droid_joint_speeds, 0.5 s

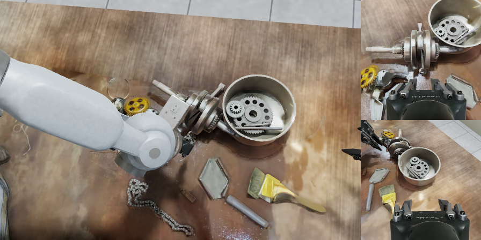R joints -110 -13 47 101 57 -14 -40, 430 -326 192, 28 50 -82, 87 -49 0, 60. L joints 153 62 -78 -114 -134 3 -47, 409 28 82, 37 -17 -91, -42 -91 0, 32. Camera 99 -18 1032, 35 6 -94, 18 -98 0

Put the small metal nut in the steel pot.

[0.00, 0.00, 0.00, 0.00, 0.00, 0.00, 0.00, 0.41, 0.16, 0.15, 0.08, 0.28, 0.05, -0.06, 0.15, 0.67]
